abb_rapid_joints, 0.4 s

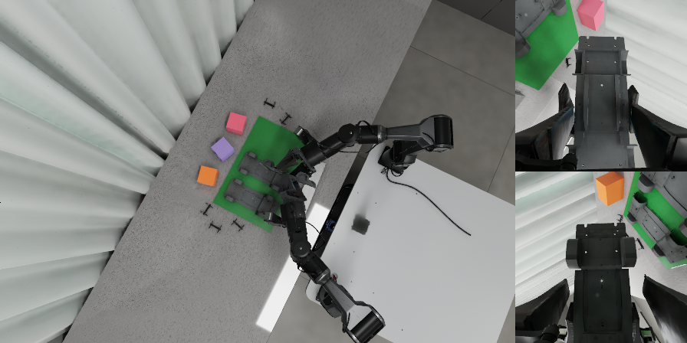R joints 27 83 -60 89 30 16, 352 -6 192, 54 78 -30, -50 1 -87, 88. L joints -24 78 -61 -82 33 -29, 328 16 212, 53 -80 -30, 50 0 87, 67. Camera 364 188 1327, 6 -14 -99, -89 -45 1
T_ROB_R: MoveAbsJ [27.0,82.6,-60.3,89.3,30.1,16.4], vmax, fine, tool0;
T_ROB_R: g_MoveTo 88.5;
T_ROB_L: MoveAbsJ [-23.6,78.3,-61.1,-81.8,32.9,-29.3], vmax, fine, tool0;
T_ROB_L: g_MoveTo 67.2;

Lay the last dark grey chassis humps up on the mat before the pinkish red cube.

T_ROB_R: MoveAbsJ [27.0,82.8,-60.9,90.0,29.7,15.7], vmax, fine, tool0;
T_ROB_L: g_MoveTo 56.3;
